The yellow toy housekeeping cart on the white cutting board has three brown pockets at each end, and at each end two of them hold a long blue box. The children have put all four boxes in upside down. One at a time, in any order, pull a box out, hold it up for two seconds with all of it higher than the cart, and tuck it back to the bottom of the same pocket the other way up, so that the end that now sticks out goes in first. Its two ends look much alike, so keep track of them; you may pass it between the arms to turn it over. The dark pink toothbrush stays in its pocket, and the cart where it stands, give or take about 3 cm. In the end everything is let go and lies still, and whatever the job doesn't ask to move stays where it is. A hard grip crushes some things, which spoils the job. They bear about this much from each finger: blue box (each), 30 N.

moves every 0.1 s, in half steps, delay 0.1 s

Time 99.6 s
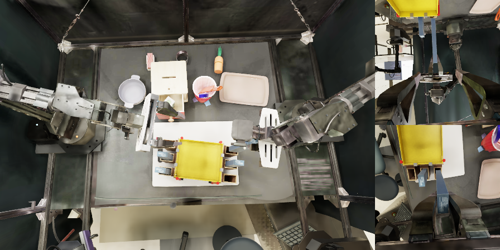C576 R547660278474597504512499599012 L498647284587549492509501600065

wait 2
R499500498
R498500496502500499490
R496508497
R496516497
R495540498
R493562499
R490574498
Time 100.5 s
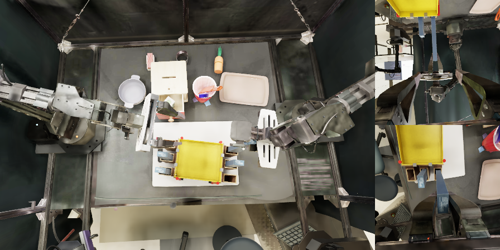C576 R546664278474597504511499599012 L498647284587549492509501600065

R489578501
R489582501
R489584501
R489580501
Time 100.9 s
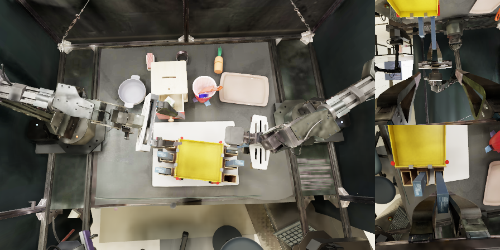C576 R545677277474596504511499599012 L498647284587549492509501600065

R490574503
R494552501
R496534502
R498518501
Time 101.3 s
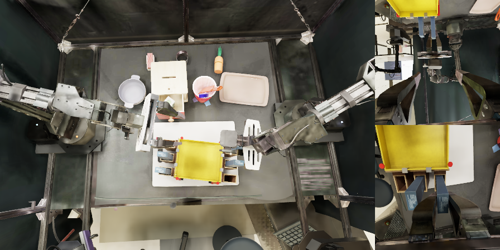C576 R544687278474596504511499599012 L498647284587549492509501600065

R498512501
R498508501
R498506501
R498506501
R499506503
R498504501
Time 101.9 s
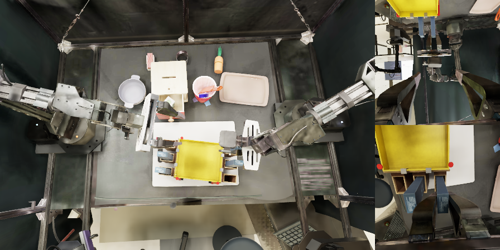C576 R544689278474597504511499599012 L498647284587549492509501600065

hold
hold
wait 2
R501498502500500500540
R501496506500500500540
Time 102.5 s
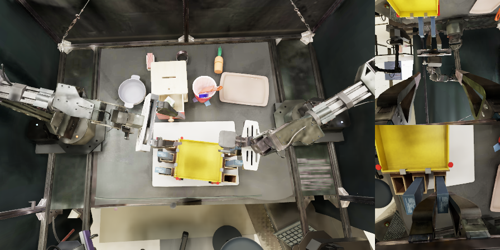C576 R544689278475597504512499599016 L498647284587549492509501600065

R505470513500500500540
R509444518500500500525
R509412509499500503511
R509392500
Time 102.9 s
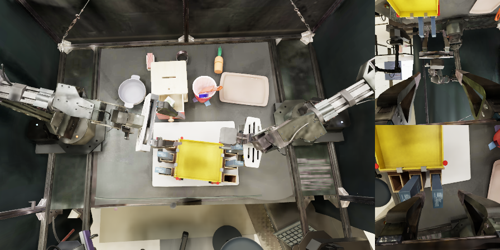C576 R545685280476597506513497599063 L498647284587549492509501600065

R507402496
R507418496
R505446493
R504468494
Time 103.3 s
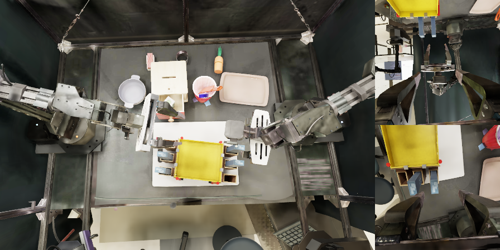C576 R546670281476597506514497599064 L498647284587549492509501600065

R501482493498494501500
R501486493
R501488493
R499490494
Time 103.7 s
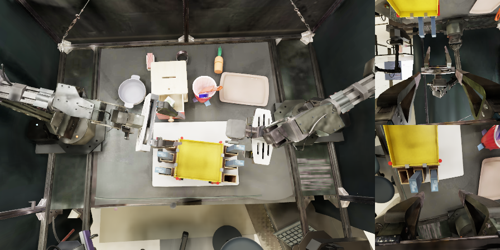C576 R546669281476597506513497599064 L498647284587549492509501600065

R499492494
R501494497
R501496497
hold
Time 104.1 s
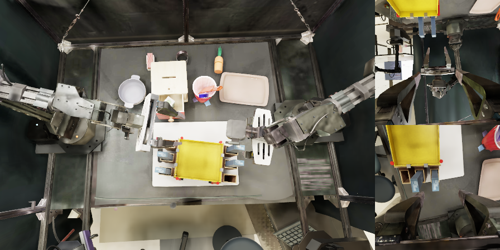C576 R546669280476597505512498599064 L498647284587549492509501600065

hold
hold
hold
hold
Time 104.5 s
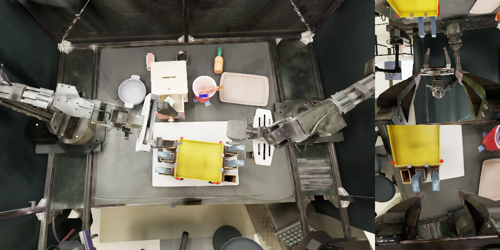C576 R546668280476597505512498599064 L498647284587549492509501600065

hold
hold
hold
hold
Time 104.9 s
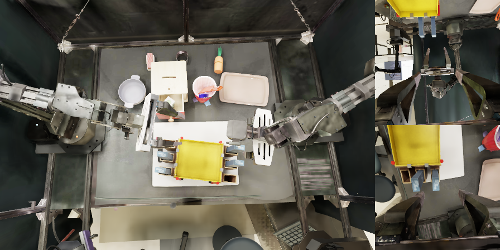C576 R546668280476597505512498599064 L498647284587549492509501600065

hold
hold
hold
hold
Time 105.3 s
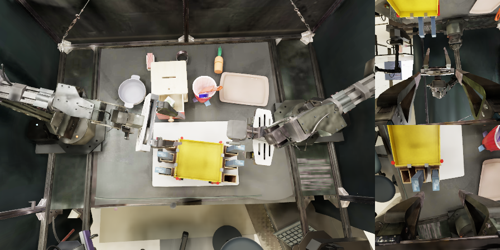C576 R546668280476597505512498599064 L498647284587549492509501600065

done
